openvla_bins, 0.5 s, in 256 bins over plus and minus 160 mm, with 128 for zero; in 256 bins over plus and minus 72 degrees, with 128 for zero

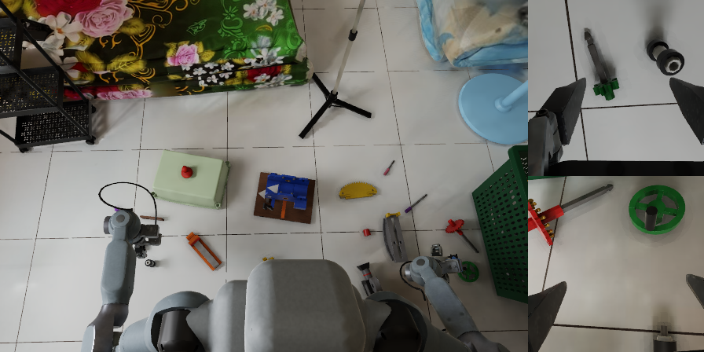R 703 336 1372, 60 9 79, 13 97 -22, 100. L -460 277 1383, -7 41 91, 3 91 -41, 69. Camera 1515, 0 -32 -95

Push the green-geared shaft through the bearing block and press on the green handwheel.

182 155 147 119 141 133 253 80 126 143 139 129 99 177
